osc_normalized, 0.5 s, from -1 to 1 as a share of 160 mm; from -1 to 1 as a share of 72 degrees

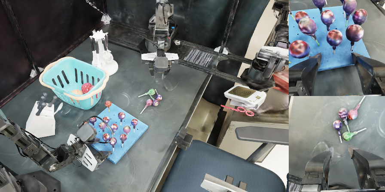R -140 -173 97, -8 15 -98, 87 49 0, 32. L -90 189 24, -25 -78 -57, -95 31 -2, 63. Camera -426 516 782, 31 -60 -73, -89 -46 1

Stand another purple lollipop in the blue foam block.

[-0.230, 0.243, -0.219, -0.179, -0.240, 0.023, -0.25, -0.003, -0.003, -0.001, 0.000, 0.000, 0.002, -1.00]
